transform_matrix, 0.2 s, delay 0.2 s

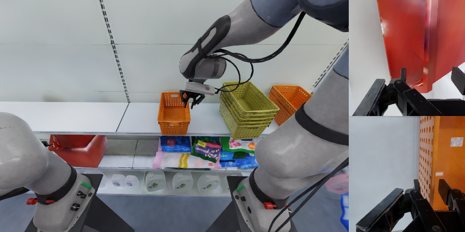R 420 -119 121, -5 18 -98, 0 98 18, 34. L 255 689 -90, 75 -1 -66, -66 -1 -75, 68. Camera -208 -53 638, 73 2 -69, 2 -100 -1
right matrix: -0.999 0.004 -0.052 0.420 -0.005 0.984 0.178 -0.119 0.052 0.178 -0.983 0.121; gripper: 0.034
left matrix: 0.001 -0.665 0.747 0.255 -1.000 -0.008 -0.006 0.689 0.010 -0.747 -0.665 -0.090; gripper: 0.068

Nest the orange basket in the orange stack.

right matrix: -0.999 -0.001 -0.054 0.422 -0.011 0.985 0.175 -0.116 0.053 0.175 -0.983 0.118
left matrix: 0.000 -0.665 0.747 0.254 -1.000 -0.008 -0.007 0.689 0.011 -0.747 -0.665 -0.090
